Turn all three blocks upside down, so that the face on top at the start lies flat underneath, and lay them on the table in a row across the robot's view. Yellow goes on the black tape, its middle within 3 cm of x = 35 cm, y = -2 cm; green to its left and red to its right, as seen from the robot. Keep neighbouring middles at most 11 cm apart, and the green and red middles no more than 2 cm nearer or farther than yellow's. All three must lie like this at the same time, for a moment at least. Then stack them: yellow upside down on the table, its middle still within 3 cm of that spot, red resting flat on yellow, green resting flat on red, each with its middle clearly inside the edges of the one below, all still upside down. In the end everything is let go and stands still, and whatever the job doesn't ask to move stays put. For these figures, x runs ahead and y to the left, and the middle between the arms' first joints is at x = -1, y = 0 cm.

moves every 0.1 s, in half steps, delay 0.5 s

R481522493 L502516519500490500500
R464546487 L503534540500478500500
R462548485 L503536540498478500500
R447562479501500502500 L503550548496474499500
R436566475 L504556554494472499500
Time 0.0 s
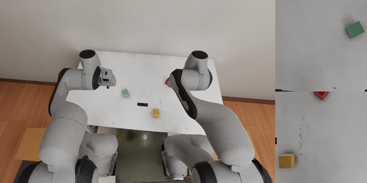C560 R570693364500600497600500502078e569626246 L445693366500600501600500498078e444626246

R440560476 L505548550496472499500
R435562472 L508550555497472497500
R431564469503502503500 L509548560497470497500
R439556471 L508542553497472495500
R437562471 L507546557495470495500
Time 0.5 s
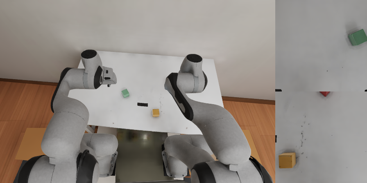C560 R565700363502600496600499504078e569626246 L445697371499600502600501510078e445624251

R435564470505502503500 L508548561495468495500
R443558472505502505500 L508544555497472497500
R443566472 L509548560497470497500
R441572472 L508552561497468495500
R448568477 L508546555497472495500
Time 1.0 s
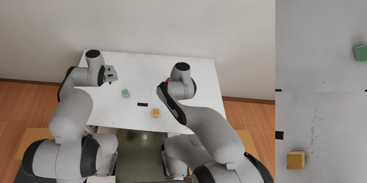C560 R554710359502600496600498505078e570626246 L445705379498600502597501525078e446620263

R451576480500502502500 L508548555495472495500
R457576484 L508546553495472495500
R460576486 L508542551497474495500
R468564488 L506534543497478495500
R473556492 L507532541497478497500
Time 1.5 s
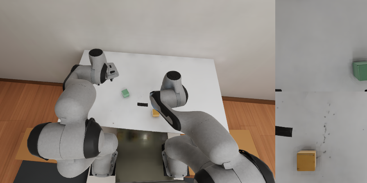C560 R544720355501600499600499506078e571626247 L446712388498600502591501542078e447618275

R479550493 L506530536499478498500
R483544494 L506528534499480498500
R483540492499502504500 L505528530499482498500
R485538492 L504526528499484498500
R485530492 L501520523499488498500
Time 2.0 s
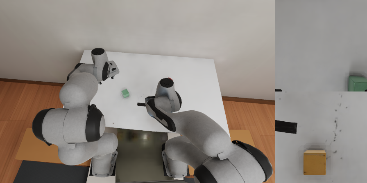C560 R539731353502600500600498507078e570623252 L446718395499600501585500553078e446618286

R487530493 L501520521499484498500
R487530493 L501520521499478498500
R487532493 L503520523498474500500
R490528491 L504518519498480500500
R490524491 L505516515498486500500
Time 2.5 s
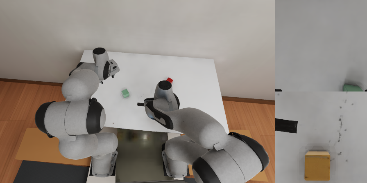C560 R538736353501600500600499507078e569622257 L447722399500600501579500561078e446618291

R489518493 L501514513498492500500
R489514493 L500512510
R489514493 L500510508
R489514493 L500510508
R489514493 L500510508
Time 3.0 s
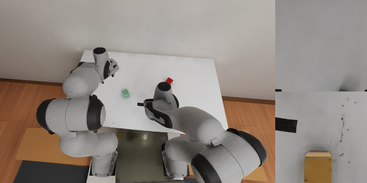C560 R538738353501600500600499508078e568621260 L447723401500600501573500569078e446618294

R489514493 L500510508
R489514493 L500510508
R491512494 L500508508
R495508495 L501506506
R497504497 L501504504
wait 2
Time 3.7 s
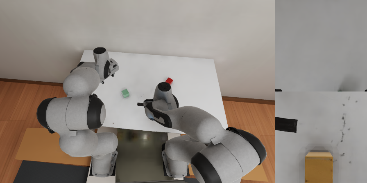C560 R537739352500600500600500507078e568621261 L447724402500600500571500570078e446618295

hold
hold
R502530500
R504560499
R505568497
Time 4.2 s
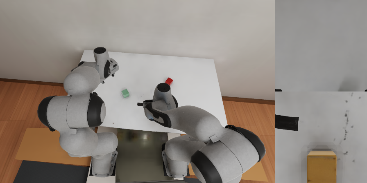C560 R536740352500600499600500506078e568620264 L447725403500600500571500571078e446619297

R505586497
R502592500
R501574504
R503568505
R504562509
R505546514
R503536515
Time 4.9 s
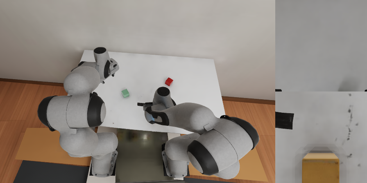C560 R537751351499600501600500506078e565618274 L447725403500600500571500571078e446619297

R503520515499498498460
R502508517500498498460
R503502515500496498460
R503498513500496498460
R503498513500496498460
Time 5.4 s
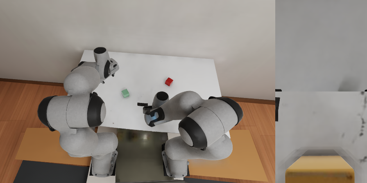C560 R537762350499600500600501505078e561618290 L447725403500600500571500571078e446619297

R503498513500496498460
R502472527 L519498498501500488500
R501446539 L537496499500500475500
R501444537 L537496499500502475500
R504426546503492505490 L541494499501504471500
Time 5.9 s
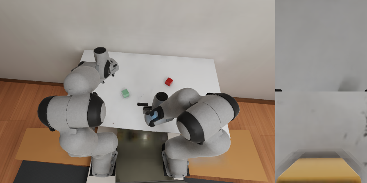C560 R537763350499600499600501504047e561619293 L447725403500600500571500571078e446619297

R508412551506490510490 L546494498501506469500
R509410549505490512490 L548494497500506467500
R500408553509486523490 L558494497500506463500
R489408555513482534490 L564494497499506459500
R483418554515478541490 L571494496498506454500
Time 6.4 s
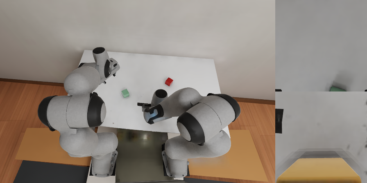C560 R535759355498600499600502504047e562618291 L451724403509600500569494572078e446619297

R482428551516476545490 L571496496499506452500
R481440545516476547490 L570496498499506452500
R478448540517476549490 L569498502501506453500
R476452540517474549490 L569500504501506453500
R474454541519474550490 L568500506501506451500
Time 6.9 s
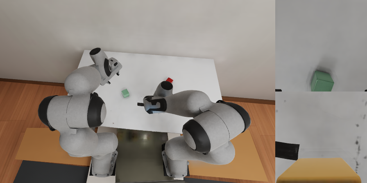C560 R535747367484599506598515510047e566618284 L460724402530595501566479572078e446619297

R471456545519474550490 L570500506501506451500
R472458549521476552490 L570500508503506451500
R471462553521476550490 L570500508503506451500
R472466557521476550490 L570500508503506451500
R473470561523476551490 L568500508503504451500
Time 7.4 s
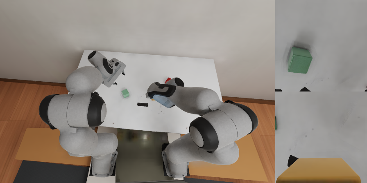C560 R533740375457589513589539523047e571618285 L473723401554584500558462572078e446619299

R473470563523476549490 L568500510503504451500
R475470564525478549490 L568502510506504450500
R477470564525478549490 L570502510506502450500
R479468565525478549490 L569502512506502450500
R483466564527480552490 L569502512507502452500
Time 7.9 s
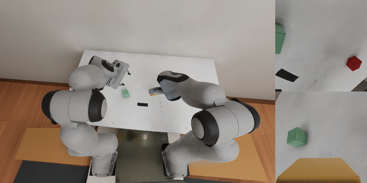C560 R530734382431571515570561537047e573618290 L485723401575566499546448572078e446620304

R487464565527480550490 L569500512507502454500
R490466559526482545490 L565500513508500457500
R492470552524486538490 L555500513506500464500
R491468545521488534490 L546498513507500469500
R493466539521490532490 L538496513507500471500
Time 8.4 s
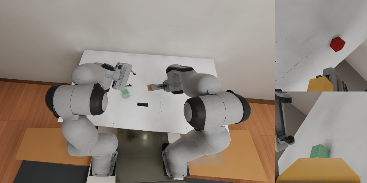C560 R525730390412546511545573551047e569620302 L496723401591542499529438573078e445622311

R494464536520492529490 L534496512508498473500
R497464532520492529490 L532496512508498475500
R497466528519494525490 L528498511507498479500
R497464528521492532490 L526496510508498473500
R497462528524490538490 L526494512508498465500
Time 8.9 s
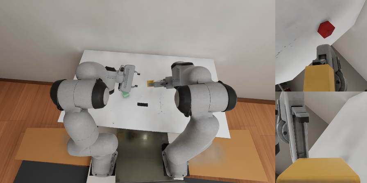C560 R524728396404526506525576560047e564624315 L505724401597523498517434573078e445625318

R498466524522490536490 L522496511508496467500
R501474523518492527490 L515500514508496475500
R502480519516496518490 L508502516508496485500
R500476516515498514490 L505498515509496490500
R499470512514500511490 L503492515508496492500
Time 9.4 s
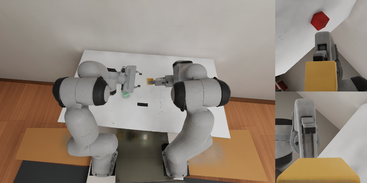C560 R523725399401512503511576564047e562628321 L509723400599510498509432573078e445627322

R500466510514500511490 L503492513508496492500
R502466511514500511490 L502492511508496492500
R502466511514500511490 L502494509508496492500
R502468511514500511490 L502494509508494492500
R502468509513500513490 L502494509508494492500
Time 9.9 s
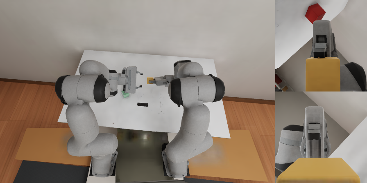C560 R523726401400506500504575566047e561631327 L511724401600503497504432573078e445630326

R502468509513500513490 L502494509508494492500
R502468509514500511490e515498497 L502494509508496492500
R502470509512502511490e515498497 L502496509508496492500
R502470509512502511490 L501498506506496493500
R504470509512502509490 L501500506505496495500
R502470509512500509490 L501498506503496495500
R502470509512500509490 L501498506505498495500
R500470508512500509490 L501498504505498495500
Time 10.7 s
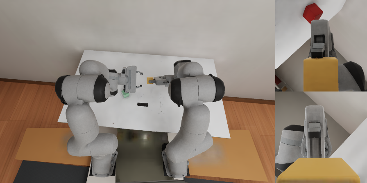C560 R522726401400505499503575567047e561631327 L511723401600502498503431572078e445630326

R502470509512500509490 L501498504505498495500
R502470509512500509490 L501498504503498495500
R502470509512500509490 L501498504503498495500
R502470509512500509490 L501500504503498495500
R502470509512500509490 L501500506503498495500
R503472507513500507490 L501500506503498495500
R503480505509502506490 L501498506505498495500
R502486500505502503490 L501498506505498495500
R500490498 L501498506505498495500
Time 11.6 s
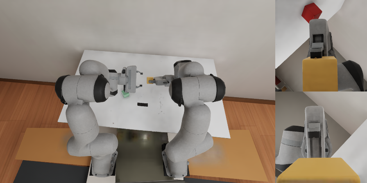C560 R522726401400504499503574567047e562631327 L511723401600502498502431572078e445630326

R499490498 L501498506505498495500
R499490498 L501498506505498495500
R499496498501500502505 L531500509
R500500498 L561502512
L570504510
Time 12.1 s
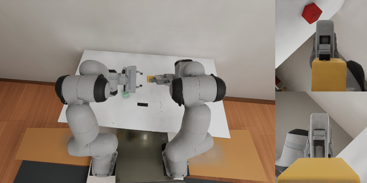C560 R523723402400502500501571570047e563631327 L511723401600502498502431572078e445630326

L582508509
L588510510
L573510511
L559510510
L535508508499498504495
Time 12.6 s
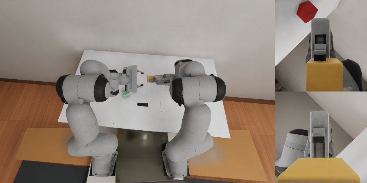C560 R523723402400502500501571570047e563631327 L516722403600498499499429571078e446631328

L519508507499498504495
L509506504499498506490
L507506504501498506490
L507504504501498506490
L508504502501498504490
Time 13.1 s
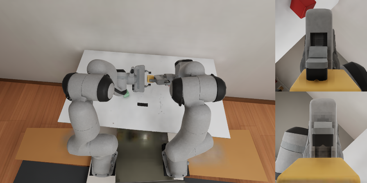C560 R523723402400501499500571571047e563631327 L528722404600497499499429571073e449632330

L508504502501500504490
L508502502501500504490
L508502502501500504495
L508502502501500504495
L508502502501500504495
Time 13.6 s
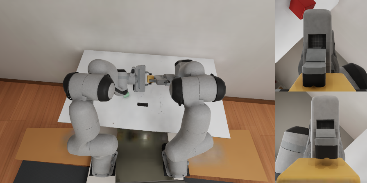C560 R523723402400500500500571571047e563631328 L528723404600498499499429571047e450633331

L508502502501500504505
R499500498500500500532 L508502502
R499500498500500500532 L508502502
R499500498500500500522 L506502499
hold
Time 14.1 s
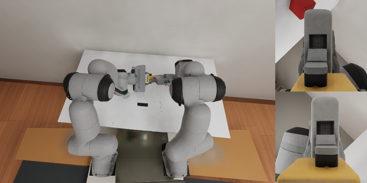C560 R523723402400500500500571571047e563631328 L528723404600498499499429571047e450633331

hold
L496500501
L496500501
L496500501
R531500501
